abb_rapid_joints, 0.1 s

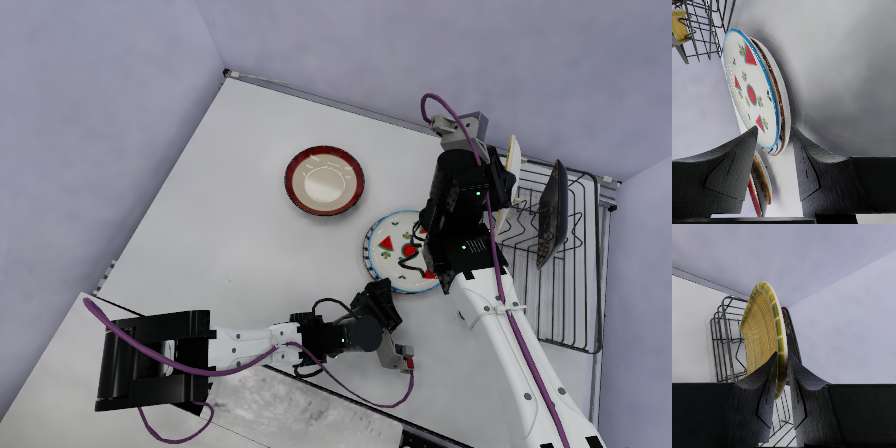R joints 28 107 88 0 53 -34, 502 -207 266, 88 -44 -20, -15 -65 75, 11. L joints -65 113 52 28 -20 65, 288 -83 39, 65 -57 -51, -52 16 -84, 39. Camera 159 -21 748, 32 12 -94, 33 -94 -1
T_ROB_R: MoveAbsJ [27.8,107.0,87.6,0.1,52.5,-33.8], vmax, fine, tool0;
T_ROB_R: g_MoveTo 10.9;
T_ROB_L: MoveAbsJ [-64.7,113.2,52.4,27.9,-19.6,65.1], vmax, fine, tool0;
T_ROB_L: g_MoveTo 39.4;

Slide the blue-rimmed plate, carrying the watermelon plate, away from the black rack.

T_ROB_R: MoveAbsJ [26.0,106.0,85.0,-0.9,48.5,-30.0], vmax, fine, tool0;
T_ROB_R: g_MoveTo 0.0;
T_ROB_L: MoveAbsJ [-63.6,114.1,53.3,28.5,-18.6,65.1], vmax, fine, tool0;
T_ROB_L: g_MoveTo 40.3;
